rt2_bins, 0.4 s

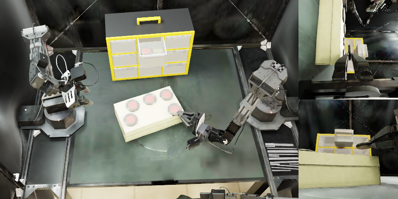R -62 -61 128, 58 82 -2, -2 4 100, 11. L -56 305 265, 14 -68 -72, 97 23 -2, 61. Camera -747 101 1264, 56 -3 -83, -4 -100 0

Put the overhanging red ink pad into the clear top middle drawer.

0 155 140 198 91 141 148 255 128 128 128 128 128 128 0
